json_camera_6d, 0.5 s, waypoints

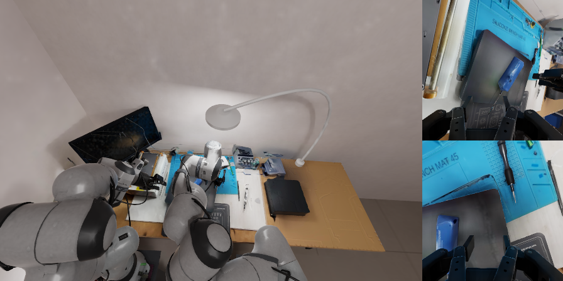R -1 263 1081, -3 70 71, 91 31 -27, 51. L -277 253 1007, 58 43 69, 79 -50 -35, 54. Camera 1086, 3 -65 -76
{"right": {"position": [-0.001, 0.263, 1.081], "rotation": [0.415, -0.641, 0.645, 0.909, 0.313, -0.274], "gripper": 0.051}, "left": {"position": [-0.277, 0.253, 1.007], "rotation": [-0.199, -0.751, 0.630, 0.789, -0.504, -0.351], "gripper": 0.054}}

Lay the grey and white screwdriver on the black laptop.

{"right": {"position": [0.200, 0.307, 1.078], "rotation": [0.227, -0.737, 0.636, 0.973, 0.194, -0.122], "gripper": 0.051}, "left": {"position": [-0.277, 0.253, 1.007], "rotation": [-0.199, -0.750, 0.631, 0.789, -0.505, -0.351], "gripper": 0.054}}
